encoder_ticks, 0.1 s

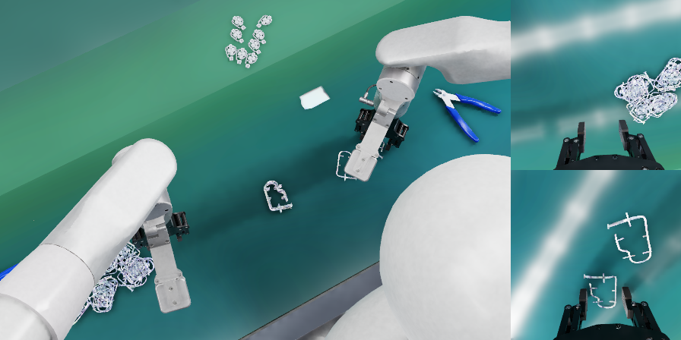R joints 93 47 -126 -98 6 12 55, 380 -228 20, 0 0 -100, 80 60 0, 42. L joints -103 44 122 -103 20 -42 -56, 374 197 101, 0 0 -100, 19 98 0, 42. Camera 19 227 1221, 32 -18 -93, -49 -87 0
3108,2578,617,931,2117,2183,2674,42,881,2550,3440,880,2275,1575,1414,42

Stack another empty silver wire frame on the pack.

3096,2571,614,938,2113,2183,2667,42,881,2550,3440,880,2275,1575,1414,43
